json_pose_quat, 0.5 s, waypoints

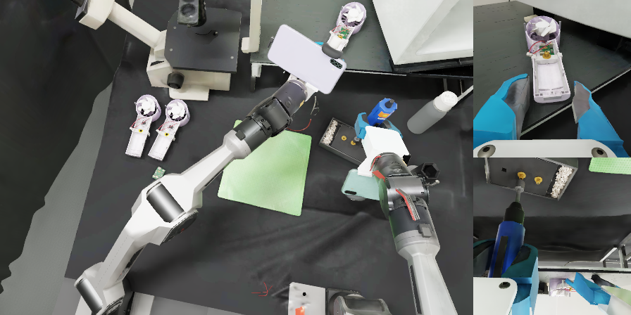R 424 -311 154, 72 -7 -69, 8 100 -2, 31. L 588 -212 171, 77 -52 -37, -56 -83 1, 43. Camera 58 -14 881, 33 2 -94, 7 -100 0
{"right": {"position": [0.424, -0.311, 0.154], "rotation": [0.392, 0.034, 0.919, -0.025], "gripper": 0.031}, "left": {"position": [0.588, -0.212, 0.171], "rotation": [0.168, 0.793, -0.237, 0.535], "gripper": 0.043}}

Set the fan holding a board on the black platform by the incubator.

{"right": {"gripper": 0.000}, "left": {"position": [0.588, -0.213, 0.173], "gripper": 0.055}}
